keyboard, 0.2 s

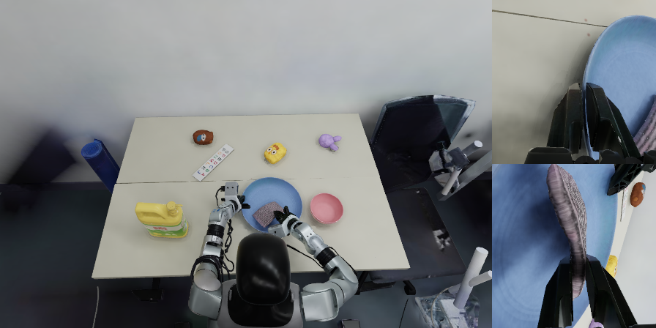R 129 1041 448, -46 60 65, -32 -80 52, 10. L -5 1067 532, 38 64 67, 91 -37 -16, 4. Camera 1098, 1 84 55, 100 -1 0

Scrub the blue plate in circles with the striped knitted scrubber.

R> x10 L> x4
